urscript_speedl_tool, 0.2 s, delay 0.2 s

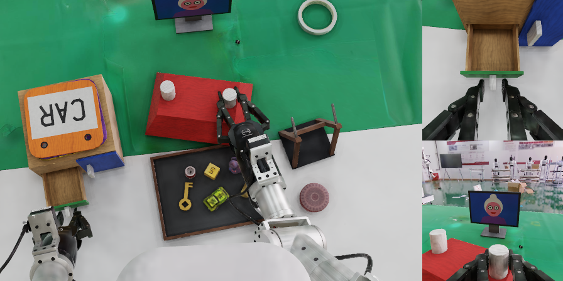R 39 1216 419, -30 32 90, 95 2 31, 30. L -304 1253 162, -11 85 52, 98 0 22, 27. Camera 1314, 0 97 26, 100 0 0

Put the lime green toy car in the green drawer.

speedl(in_tool([0.003, -0.001, 0.000, 0.00, 0.00, 0.00]), a=5) # right
rq_move(255) # right
speedl(in_tool([0.000, 0.000, 0.000, 0.00, 0.00, 0.00]), a=5) # left
rq_move(196) # left
